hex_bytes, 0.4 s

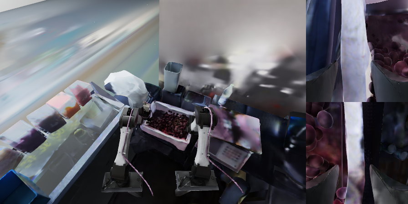R 309 1022 523, 31 78 54, 89 -4 -45, 50. L -87 1020 688, 33 57 75, 91 2 -42, 54. Camera 1119, -2 77 64, 100 3 0

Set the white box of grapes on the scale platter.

80B8007F77F57F27F96838098017F67FE7F57FD632
